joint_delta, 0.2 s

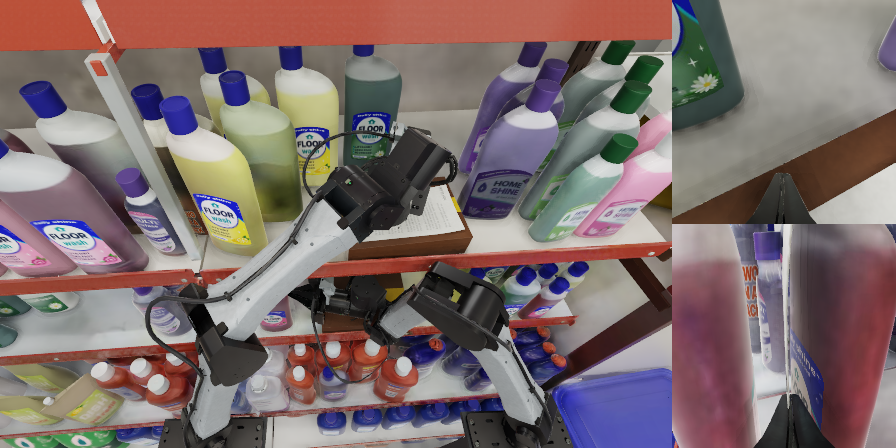R joints 51 133 58 75 -26 -1, 282 162 103, 22 98 -1, 98 -22 1, 1. L joints -55 114 135 -58 -30 -20, 361 -60 389, 80 -28 -52, -34 -94 0, 0. Camera -86 77 821, 62 -3 -78, -3 -100 2

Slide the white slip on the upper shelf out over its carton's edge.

R509505501503511504499 L502485449522512496501
